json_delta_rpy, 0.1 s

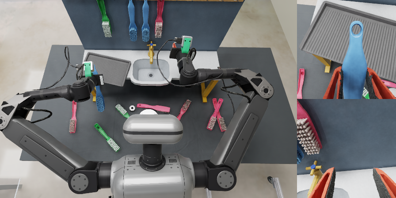R 560 -140 491, 95 0 -31, -3 -99 -11, 46. L 453 269 393, 71 1 -70, 5 -100 5, 26. Camera -17 24 1172, 41 -2 -91, -2 -100 1

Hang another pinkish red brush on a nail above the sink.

{"right": {"position": {"x": -8.8, "y": -17.3, "z": -16.9}, "rotation": {"roll": 1.2, "pitch": 2.7, "yaw": -0.3}, "grip": 0.48}, "left": {"position": {"x": 10.7, "y": -10.5, "z": 19.9}, "rotation": {"roll": 0.5, "pitch": -2.8, "yaw": -0.4}, "grip": 0.00}}
